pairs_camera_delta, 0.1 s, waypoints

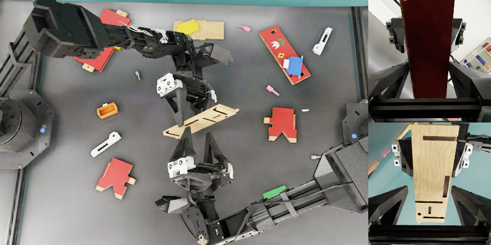R 30 32 708, -10 -92 37, -73 -18 -66, 61. L 15 -1 727, 10 92 -37, -71 -19 -68, 53. Camera 812, -1 -25 -97

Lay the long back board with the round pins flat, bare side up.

R: position x=+0 y=-3 z=-5 rotation rx=+0.0 ry=-0.5 rz=+0.5 | L: position x=+0 y=+0 z=+0 rotation rx=+0.0 ry=+0.1 rz=-0.1 grip=-41
